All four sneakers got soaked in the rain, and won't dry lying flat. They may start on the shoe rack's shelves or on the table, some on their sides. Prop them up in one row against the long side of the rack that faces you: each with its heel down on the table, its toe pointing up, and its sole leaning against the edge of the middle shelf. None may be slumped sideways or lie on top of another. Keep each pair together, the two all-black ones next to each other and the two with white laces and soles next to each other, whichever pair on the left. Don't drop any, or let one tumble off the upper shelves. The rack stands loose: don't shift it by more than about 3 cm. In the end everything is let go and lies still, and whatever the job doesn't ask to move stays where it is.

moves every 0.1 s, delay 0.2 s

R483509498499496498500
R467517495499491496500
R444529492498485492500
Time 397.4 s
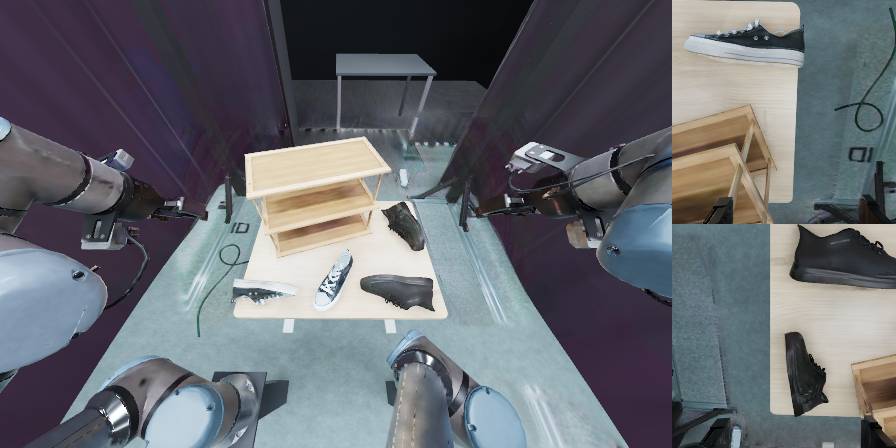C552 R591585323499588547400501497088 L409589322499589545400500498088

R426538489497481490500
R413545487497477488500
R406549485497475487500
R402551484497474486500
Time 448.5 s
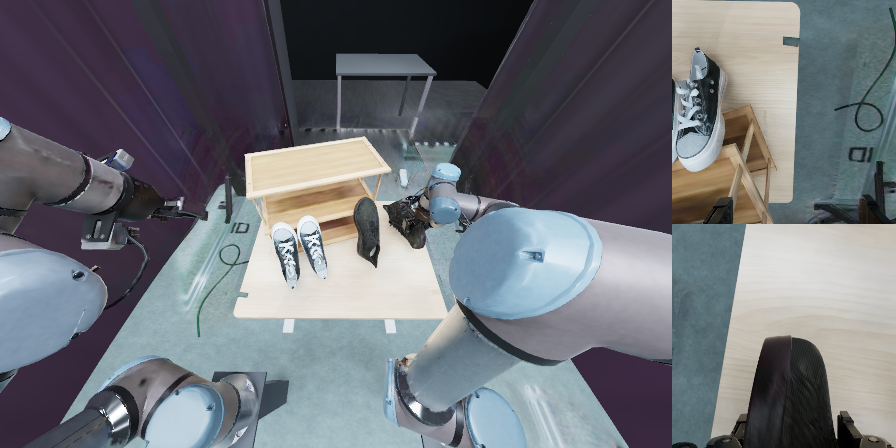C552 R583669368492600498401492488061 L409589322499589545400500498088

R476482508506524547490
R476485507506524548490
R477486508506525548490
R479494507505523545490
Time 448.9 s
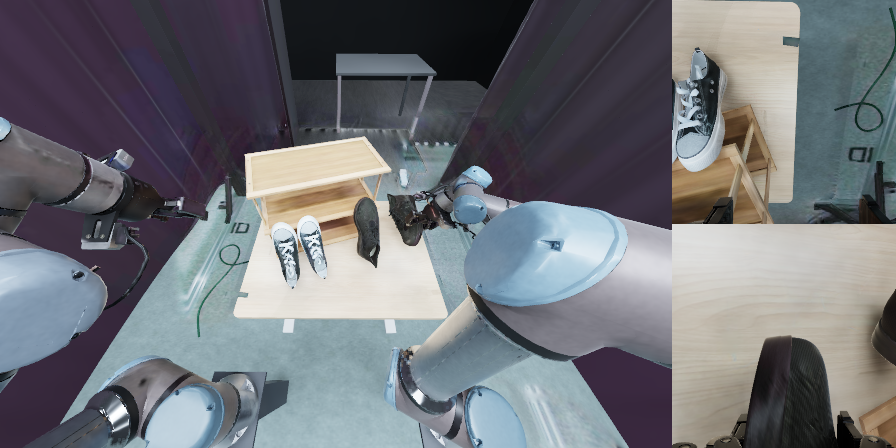C552 R577664370455589508411455506060 L409589322499589545400500498088

R481500507505522543490
R486513506504516532490
R490525504503512523490
R495530503502507514490
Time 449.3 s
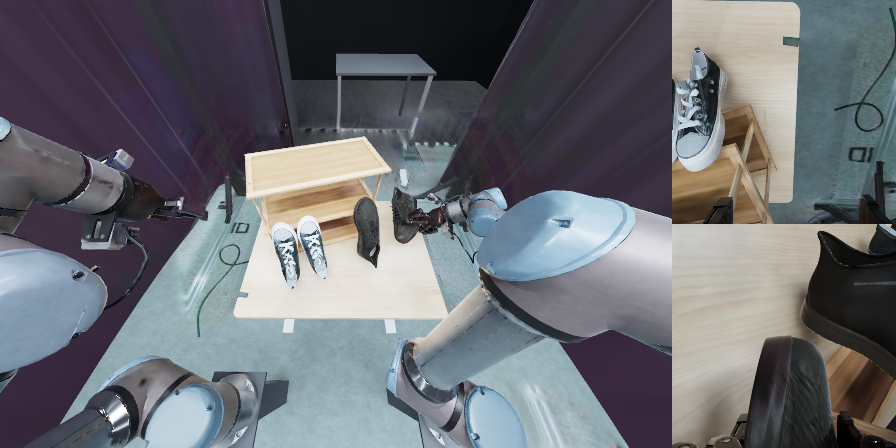C552 R571664371429567522436425518060 L409589322499589545400500498088

R497531502501504508490
R498523501501502504527
R499515500501501502527
R499508500501500501527
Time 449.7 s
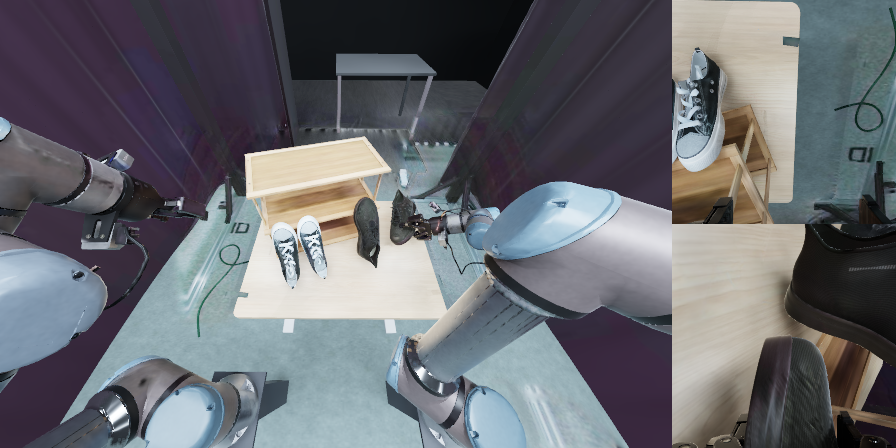C552 R570671372423558527446418520060 L409589322499589545400500498088

R500504500500500500527
R500502500500500500525
R500501500500500500510
hold
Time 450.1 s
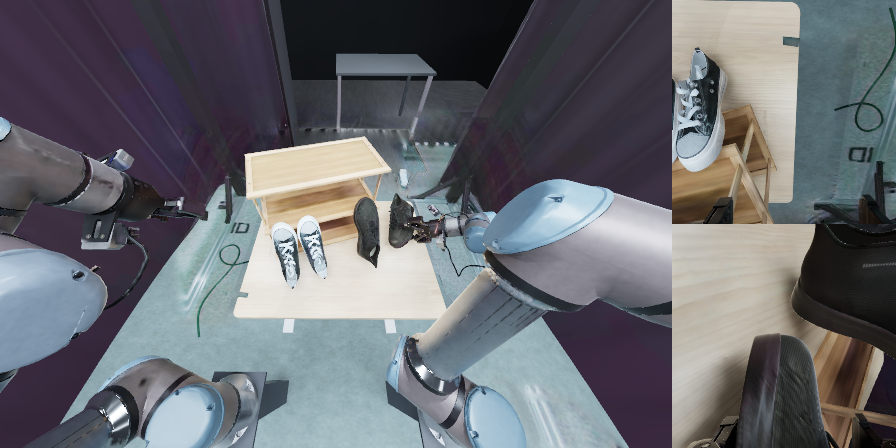C552 R570673372423557528446418520088 L409589322499589545400500498088

hold
hold
R512498495
R526496491
R538494486
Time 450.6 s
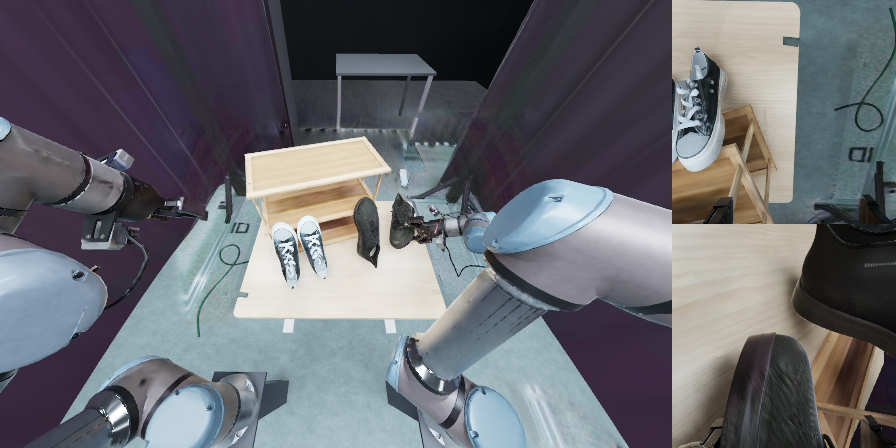C552 R570673372423557528447418520088 L409589322499589545400500498088

R547492484
R555489483500500497500
R561486482500501494500
R546481496499502481500
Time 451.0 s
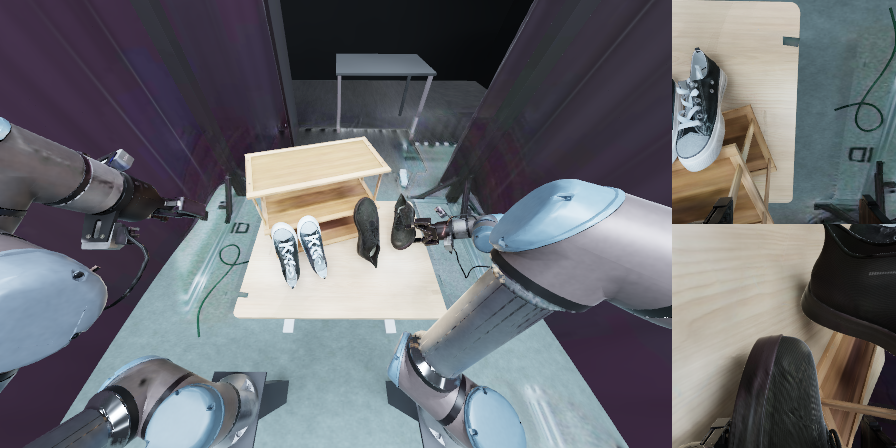C552 R579672368423557528447418521088 L409589322499589545400500498088

R529477509498504469500
R510473523496505459500
R495471533496506452500
R486469538496507449500
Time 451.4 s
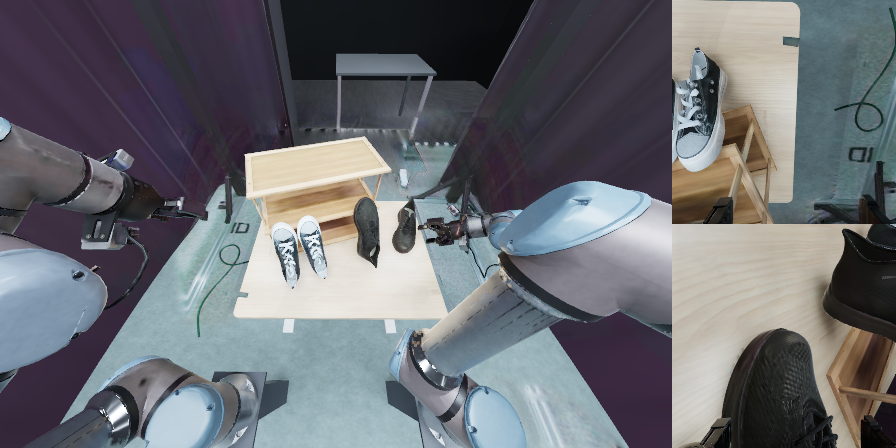C552 R590668368434570527434429523088 L409589322499589545400500498088

R482467542497507447500
R481467541498507450500
R481468539498507453500
R483471533499506461500
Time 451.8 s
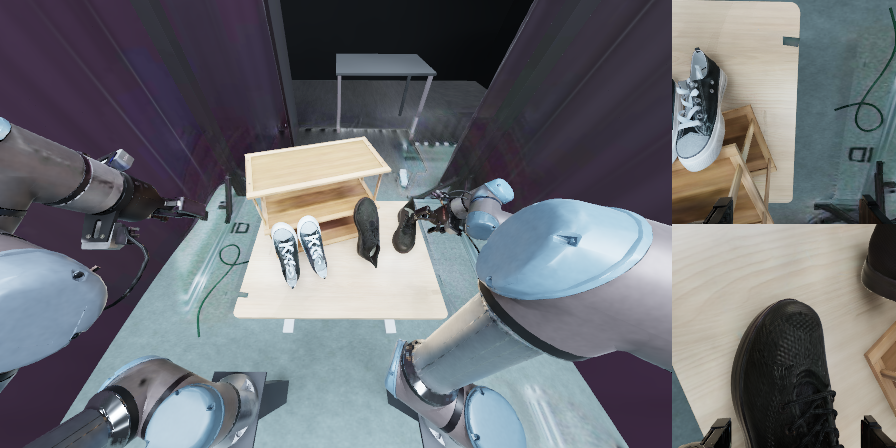C552 R586663376471592525411464529088 L409589322499589545400500498088

R486475528500505468500
R490483520500503478500
R493488513500502486500
R496493508500501492500
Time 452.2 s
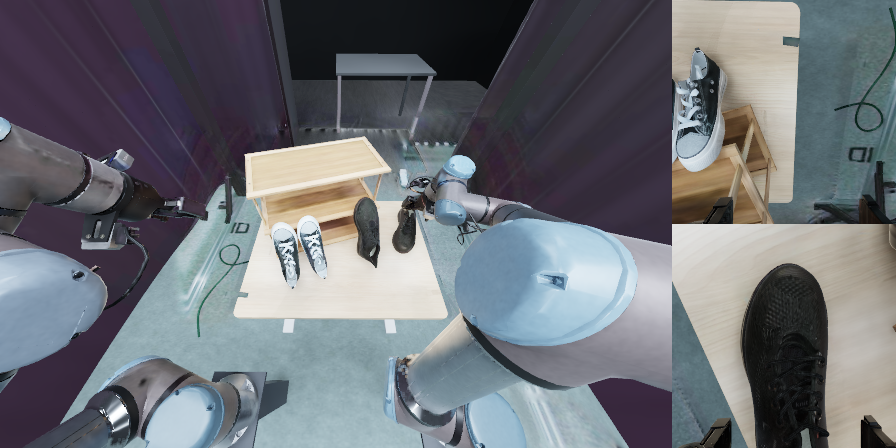C552 R583657383502597524406494533088 L409589322499589545400500498088

R498496504500500496500
R499497502
R499498502
hold
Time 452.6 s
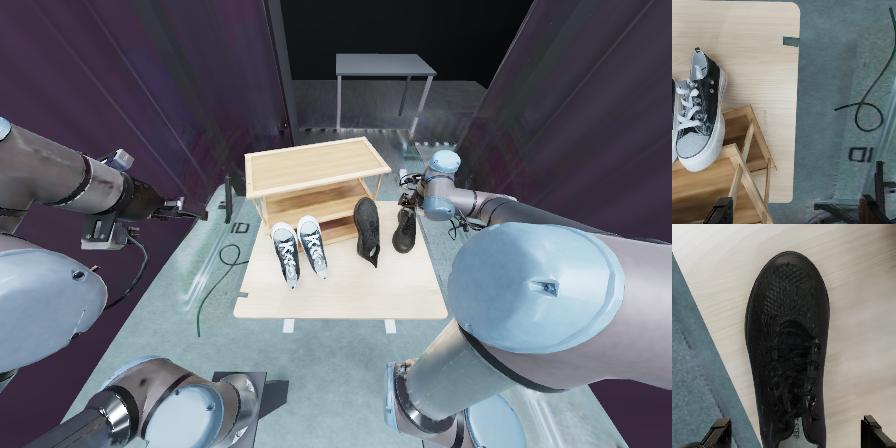C552 R582655385509597524406500534088 L409589322499589545400500498088

hold
hold
hold
hold
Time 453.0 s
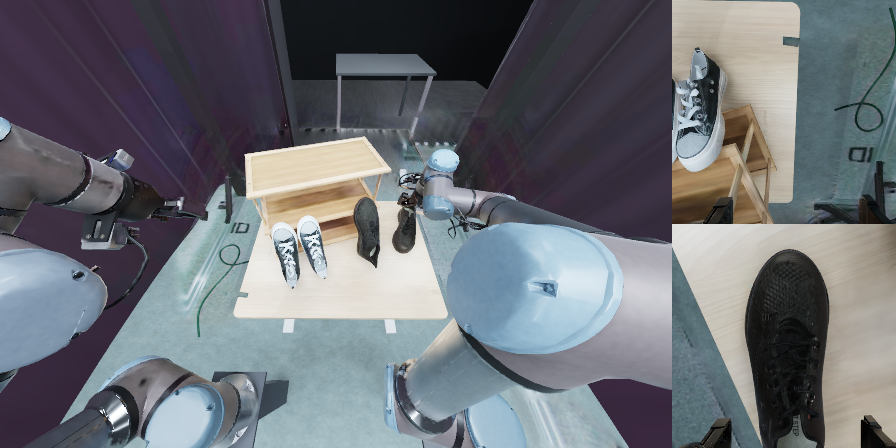C552 R582655385509597524406500534088 L409589322499589545400500498088

R502515502
R504529504
R506542508500499501500
R507552509
R506551510
R505548510
R504541508
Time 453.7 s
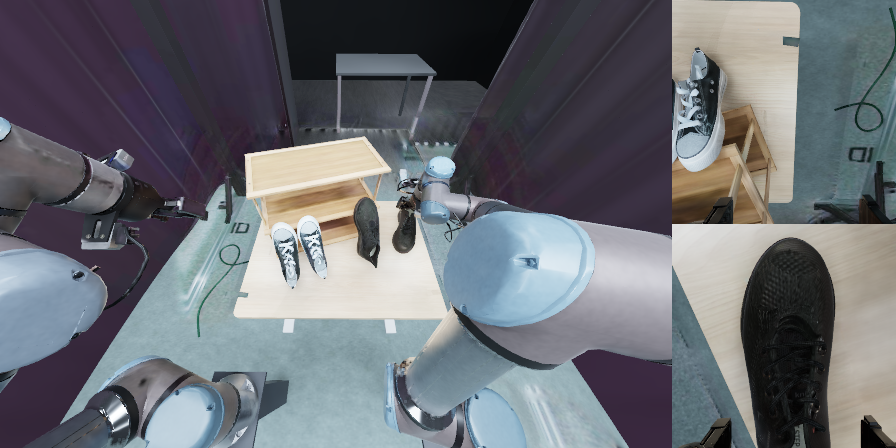C552 R583665388508597524406500533088 L409589322499589545400500498088

R504535507
R503525504500500500460
R502516503500500500460
R501510501500500500460
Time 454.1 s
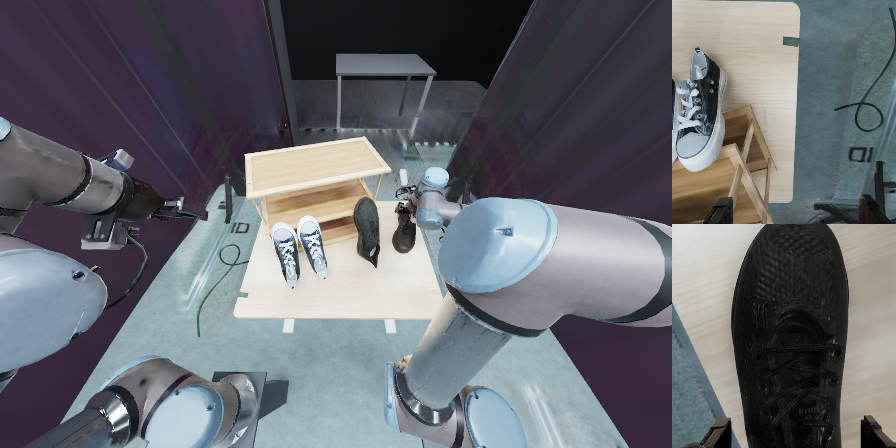C552 R584674390508597524406499533088 L409589322499589545400500498088

R501505500
R501503499500500500460
R500503499500500500460
R500502499500500500460
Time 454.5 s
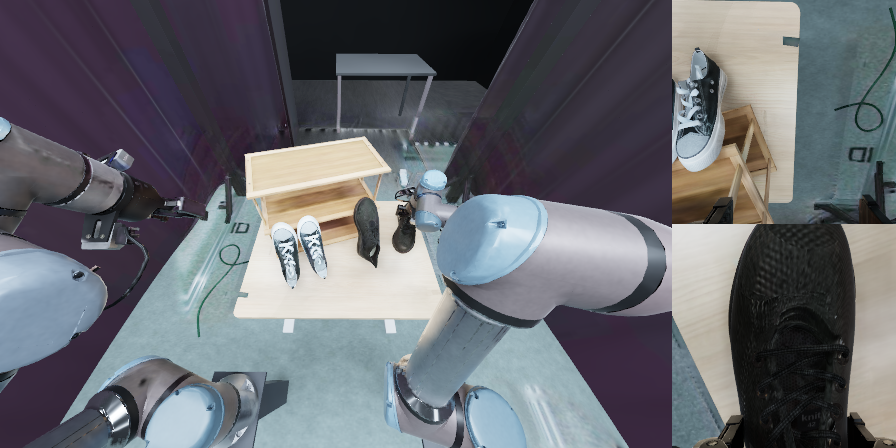C552 R584676390508597525406499533072 L409589322499589545400500498088

R500502499500500500460
R500502499
R500502499
R500502499
R500502499
R500502499
R500502499
R500502499
R500485494499502502490
R499468490499504504490
R497450470496513512490
R495434454495521519490
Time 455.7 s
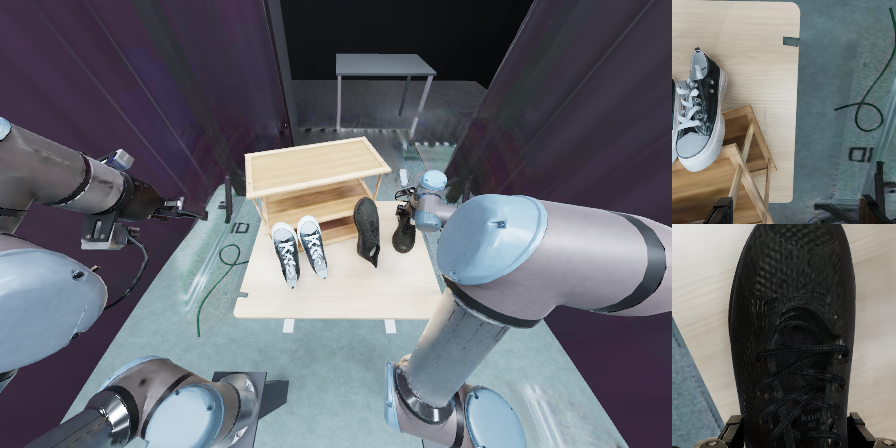C552 R584675390507597524406499534072 L409589322499589545400500498088

R489430436493530527490
R484430423492537532490
R474436415491543535490
R467440411491547536490
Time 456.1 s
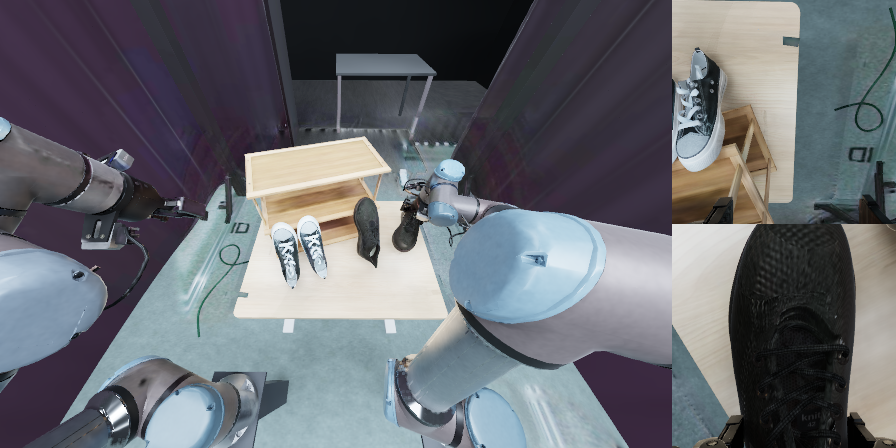C552 R582660378495598519415486551072 L409589322499589545400500498088

R457448412491551536490
R450454414491554535490
R441462418492556533490
R434468422492558532490
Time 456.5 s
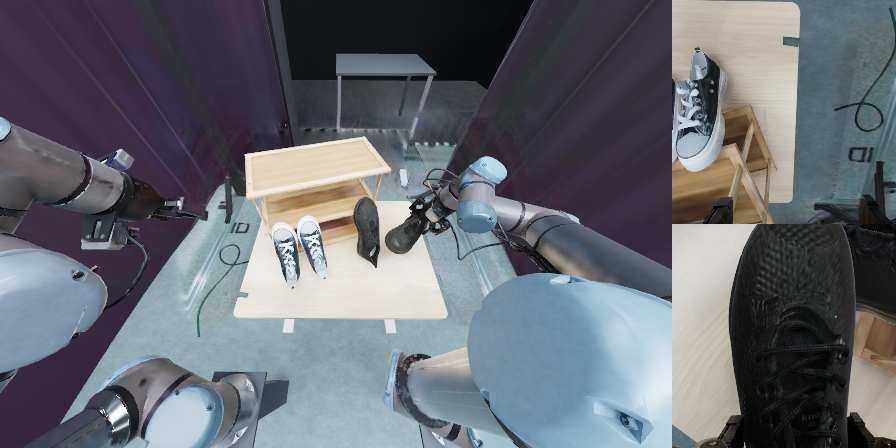C552 R574646357473594519449469580072 L409589322499589545400500498088

R427476428492559530490
R422482433493559529490
R419489442493558528490
R417493449494557528490
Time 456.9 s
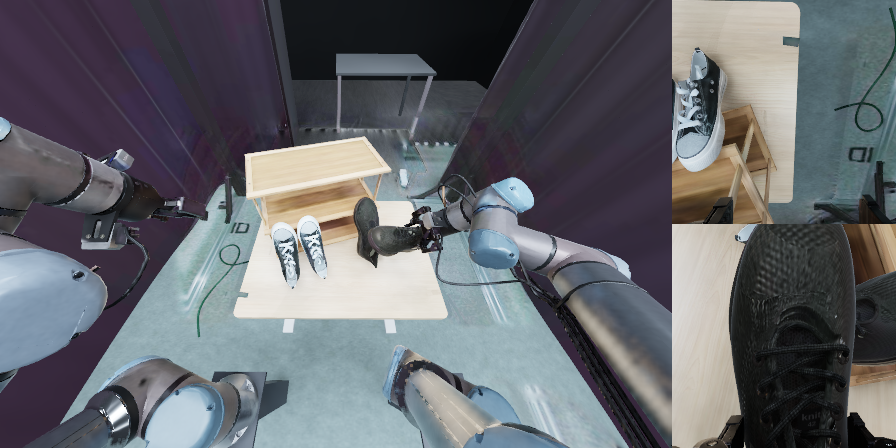C552 R558638339461587529501469595072 L409589322499589545400500498088

R419498459495554527490
R421501466496551526490
R425504477499549525490
R427507486501549524490
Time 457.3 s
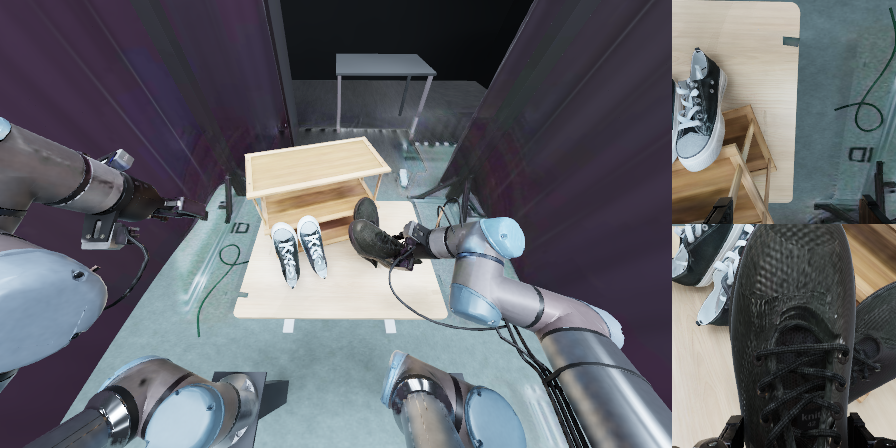C552 R539636328460581544549479585072 L409589322499589545400500498088

R432511501504548523490
R436515513506547523490
R442521525508543521490
R448525534509539519490
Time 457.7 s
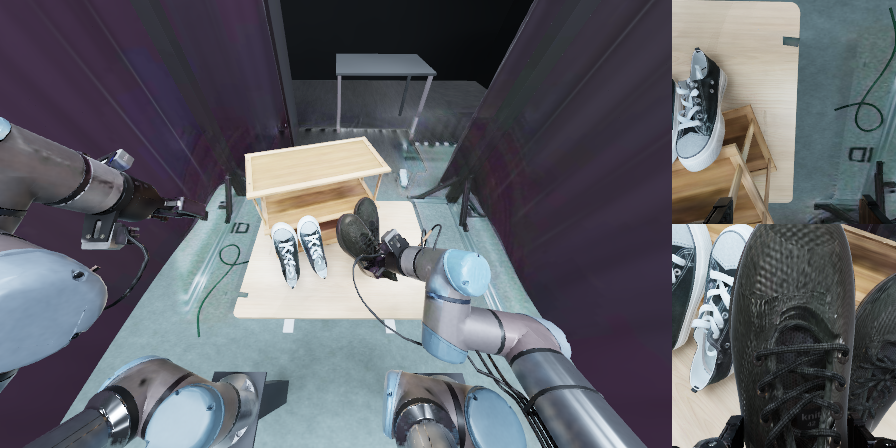C552 R524638326466575557578489562072 L409589322499589545400500498088

R458527536508529515490
R468527535506520511490
R479520526504512507490
R487513517502506504490
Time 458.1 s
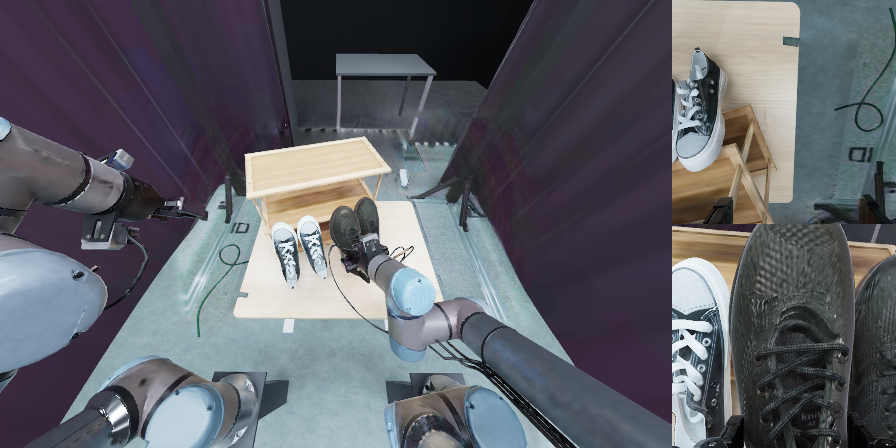C552 R512645334475567570593498536072 L409589322499589545400500498088

R493507509501503502490
R497503504
R499501502
hold
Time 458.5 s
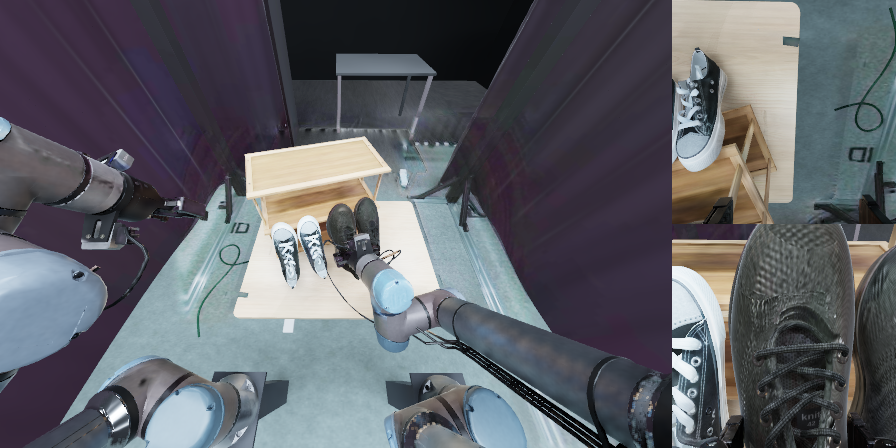C552 R509648338477565572595500531072 L409589322499589545400500498088

hold
hold
hold
hold
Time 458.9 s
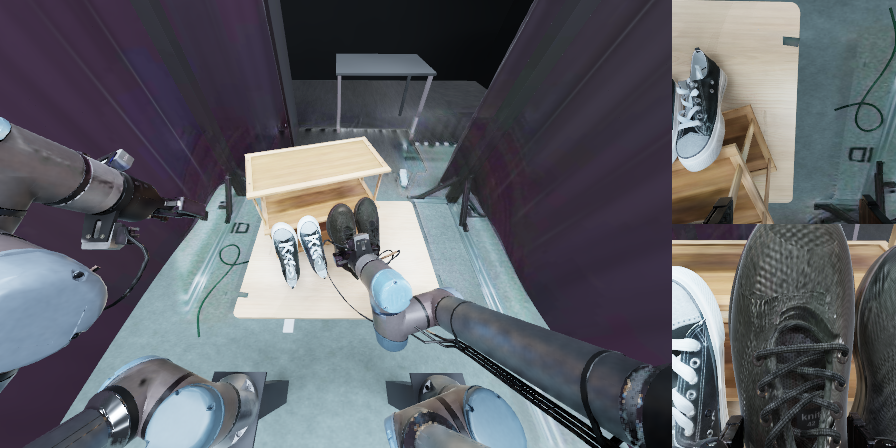C552 R509648338477565572595500530072 L409589322499589545400500498088

R497507509
R495515518
R493520524
R492522527
R493518521500500500516
R495513514500500500516
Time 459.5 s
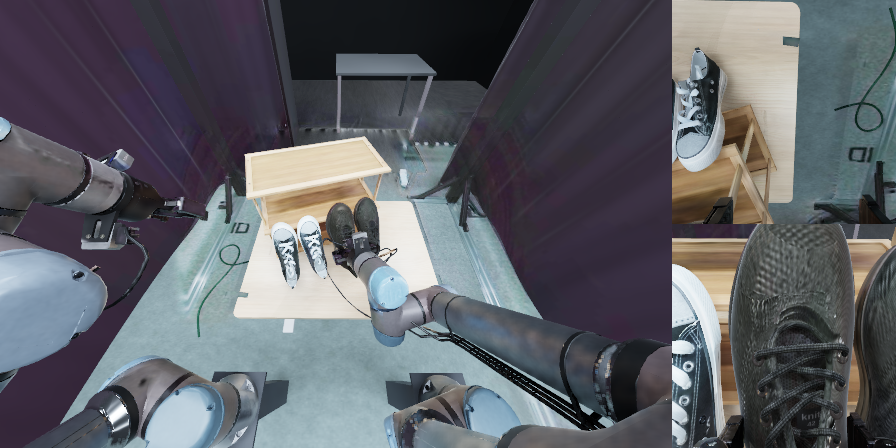C552 R508651343477565573595500530072 L409589322499589545400500498088

R497508507500500500516
R499504503500500500516
R499502501500500500515
hold
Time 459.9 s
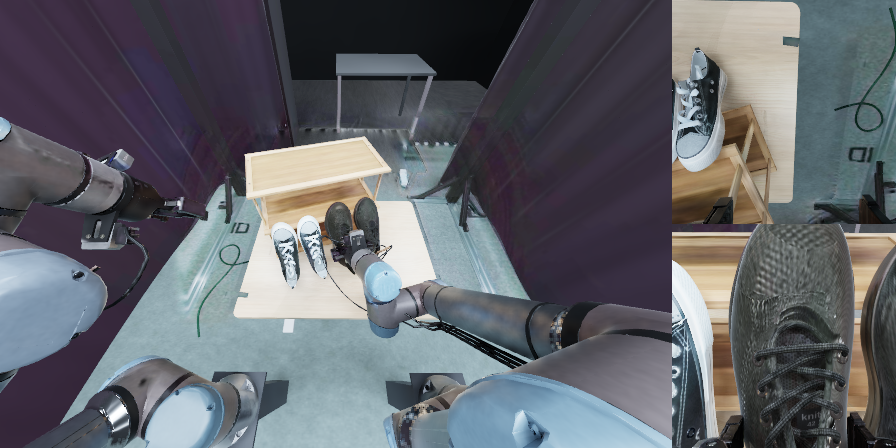C552 R507654346477564573595500530088 L409589322499589545400500498088

hold
hold
hold
hold
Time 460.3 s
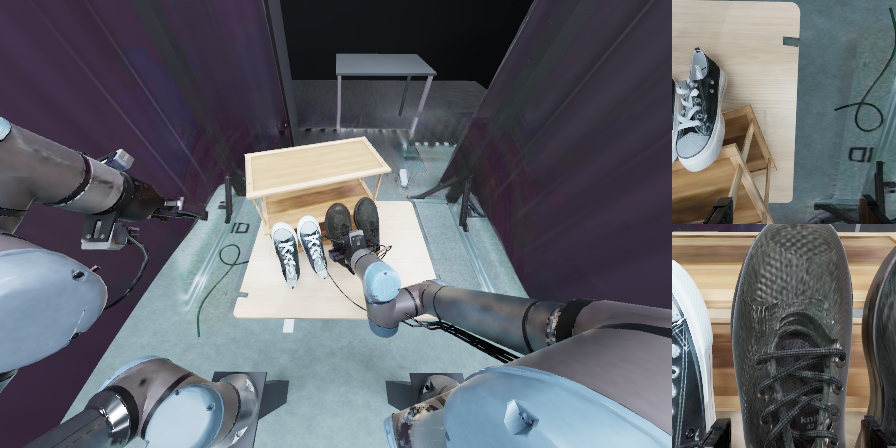C552 R507654346477565573595500530088 L409589322499589545400500498088

hold
R504489488
R508478476
R512464463
R514453453
R510443455
R506437459
R502441467
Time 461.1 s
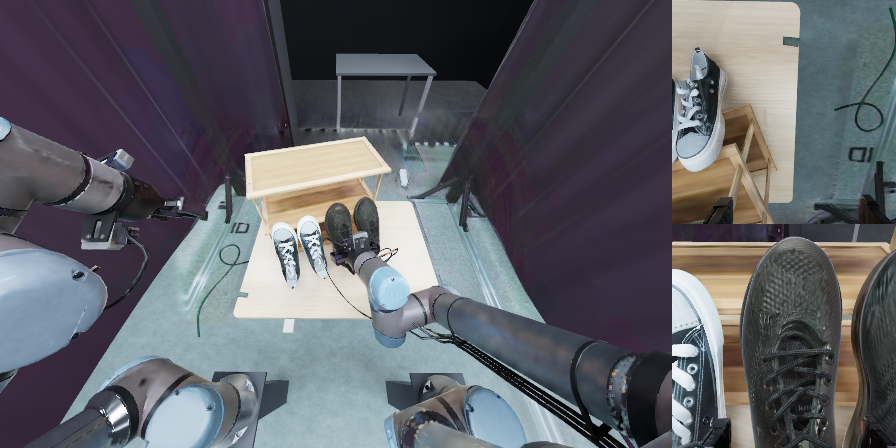C552 R509645337477565573595500530088 L409589322499589545400500498088

R500446473
R500460483
R500474489
R500485494
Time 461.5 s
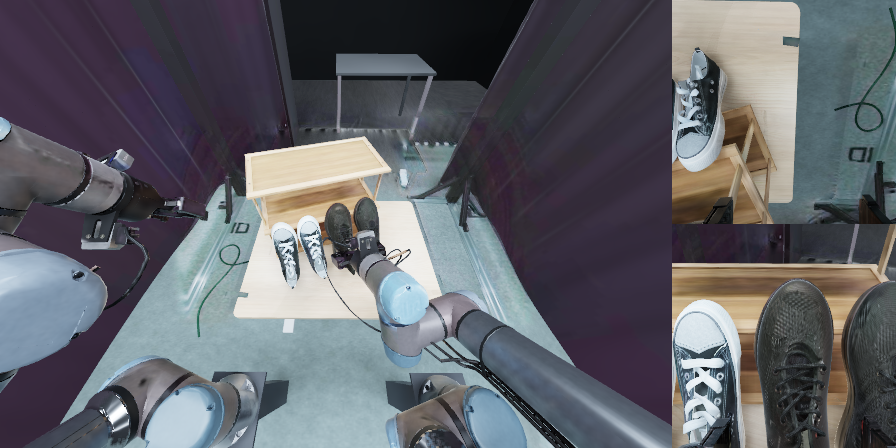C552 R510631330477565573595500530088 L409589322499589545400500498088

R500492497
R500496499
hold
hold
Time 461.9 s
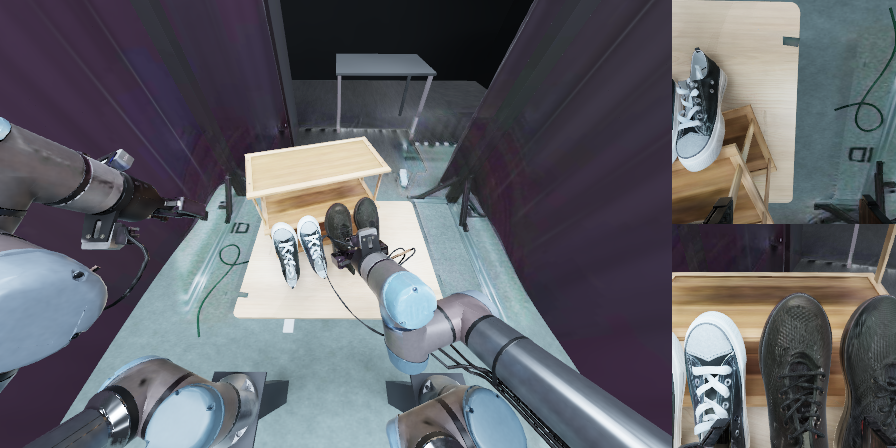C552 R510628328477565573595500530088 L409589322499589545400500498088

hold
hold
hold
hold
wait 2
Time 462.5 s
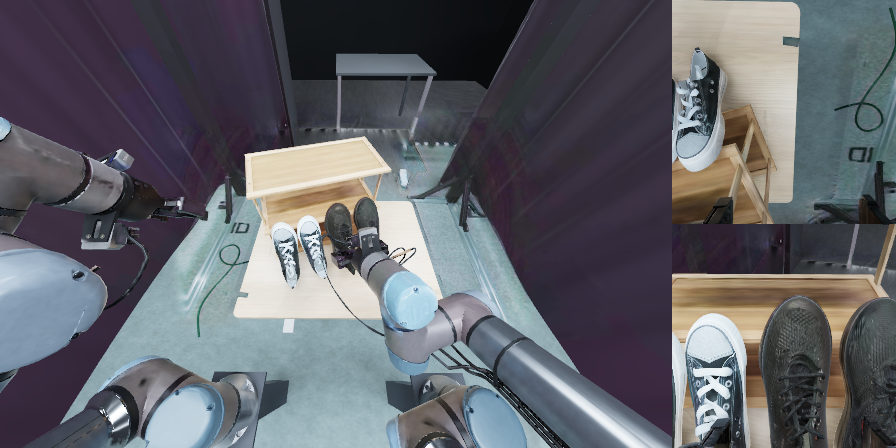C552 R510627328477565573595500530088 L409589322499589545400500498088

hold
hold
hold
hold
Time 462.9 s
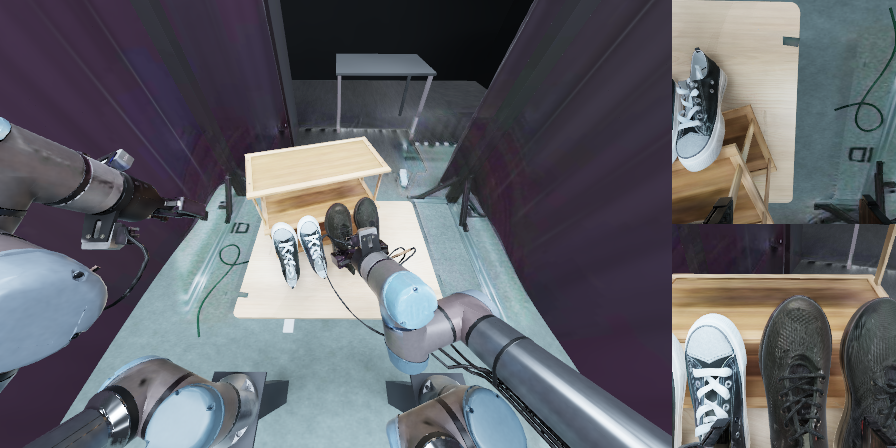C552 R510627328477565573595500530088 L409589322499589545400500498088

hold
hold
hold
hold
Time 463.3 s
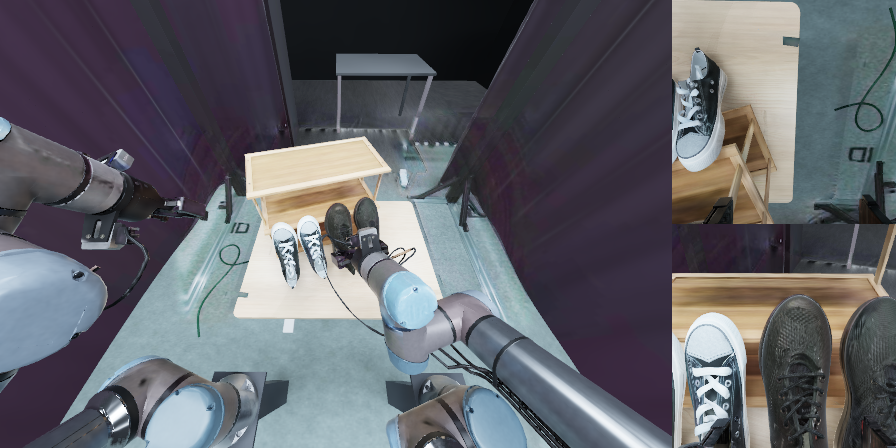C552 R510628328477565573595500530088 L409589322499589545400500498088

done
